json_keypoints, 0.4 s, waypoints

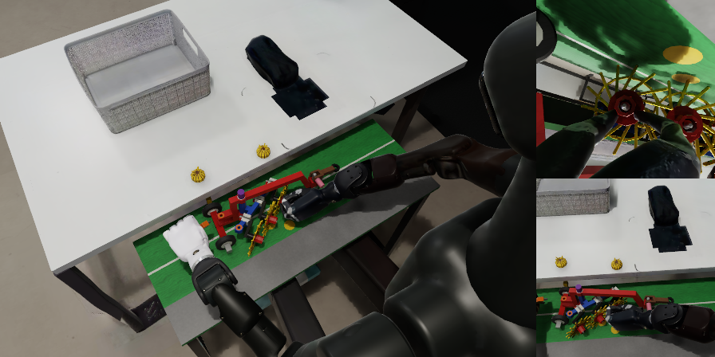R 451 51 -74, 80 36 -49, -53 80 -28, 16, tips 0 92 166, -1 129 182, -14 93 121, -32 100 124, -51 106 119. L 454 293 -26, 41 -21 -89, 91 17 38, 12, tips -3 104 161, -4 143 167, 12 111 112, 28 109 113, 48 110 110. Camera -14 345 882, 48 -26 -84, -47 -88 0
{"right": {"points": [355.9, 7.9, -15.5, 461.0, 36.6, -69.0, 441.9, 65.2, -79.0], "thumb": [0.3, 91.8, 165.9], "index": [-1.0, 129.2, 182.1], "middle": [-13.7, 92.9, 121.0], "ring": [-32.2, 100.0, 124.0], "little": [-51.2, 106.1, 119.0]}, "left": {"points": [404.5, 317.8, 80.4, 468.2, 295.5, -20.1, 439.0, 290.1, -32.3], "thumb": [-3.3, 104.2, 161.3], "index": [-4.2, 142.9, 166.6], "middle": [12.1, 110.7, 111.9], "ring": [27.7, 108.9, 113.2], "little": [48.2, 110.0, 110.4]}}

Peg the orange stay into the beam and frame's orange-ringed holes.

{"right": {"points": [356.2, 7.8, -15.5, 456.9, 42.9, -71.2, 446.3, 58.9, -76.8], "thumb": [0.3, 91.6, 166.0], "index": [-1.0, 129.7, 182.2]}, "left": {"points": [402.4, 268.5, 104.8, 461.9, 266.2, 0.1, 444.4, 271.3, -8.1], "middle": [12.1, 110.7, 111.8], "ring": [27.7, 108.9, 113.3]}}
